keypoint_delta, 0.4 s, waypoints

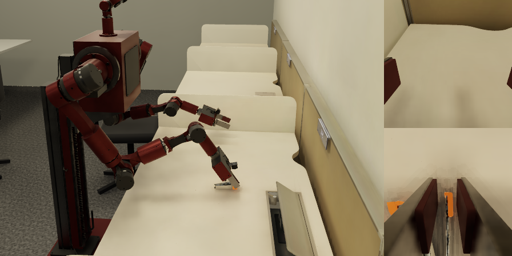R 177 845 1658, 57 82 0, 0 0 -100, 15. L 180 772 2187, 93 36 -11, -11 -2 -99, 92. Camera 871, 0 34 94, 100 0 0

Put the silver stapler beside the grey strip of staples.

R499503500499501496499501505 L500500500500500500500500500
